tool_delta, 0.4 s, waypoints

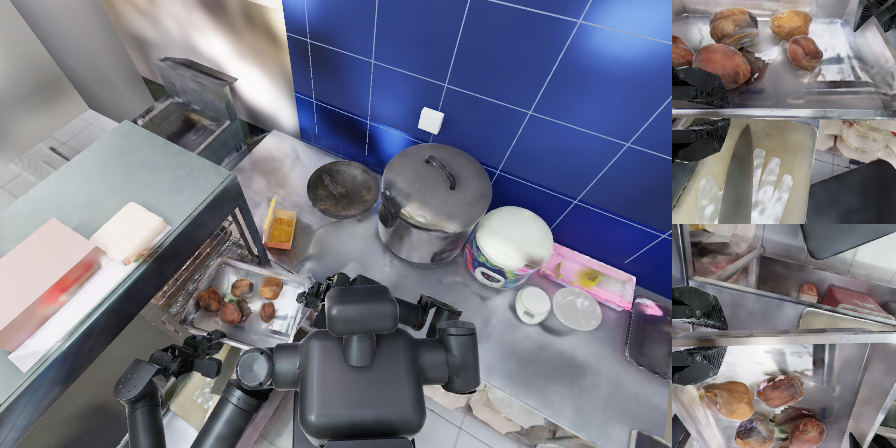R -147 1220 457, -54 83 13, -80 -55 24, 15. L -414 1220 330, 30 82 49, -22 56 -80, 13. Camera 1419, -2 84 55, 100 2 0

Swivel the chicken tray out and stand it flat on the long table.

R495426451501498502485 L583496517499502501487
